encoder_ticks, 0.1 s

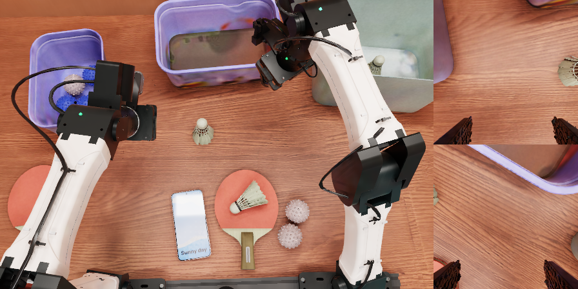R joints 17 125 129 -82 -6 -18, 438 -107 192, 17 15 -97, 56 -83 -3, 56. L joints -10 83 69 -50 -2 -5, 345 191 181, 44 -4 -90, -9 -100 1, 56. Camera 20 34 893, 35 -1 -94, -3 -100 0
2238,3473,3515,1110,1979,1841,56,1932,2996,2838,1482,2023,1995,56

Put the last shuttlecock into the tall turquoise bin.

2302,3436,3467,1144,2012,1871,56,1984,2936,2797,1491,2011,2000,56
